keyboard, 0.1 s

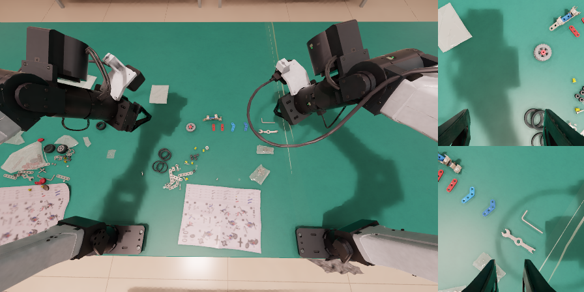R 163 396 277, -27 88 39, 83 0 56, 22. L -217 382 263, 29 85 45, 84 0 -54, 58. Camera 556, -1 92 39, 100 1 0

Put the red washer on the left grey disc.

L> d1 w1
